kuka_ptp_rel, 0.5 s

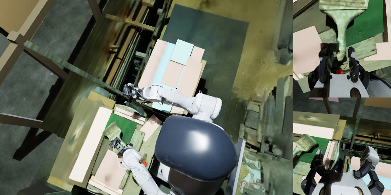R joints -89 -74 90 -127 -74 0 63, 458 -231 220, 81 15 -56, 19 -98 2, 120. L joints 84 -76 -60 -114 79 12 -79, 348 103 77, 38 -16 -91, -38 -93 1, 43. Camera 214 18 1296, 9 -25 -96, -93 -36 0

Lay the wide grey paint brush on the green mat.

L: PTP_REL {A1 -1.98, A2 -2.96, A3 5.25, A4 6.57, A5 1.86, A6 3.32, A7 4.10}
L: GRIP(0.0)
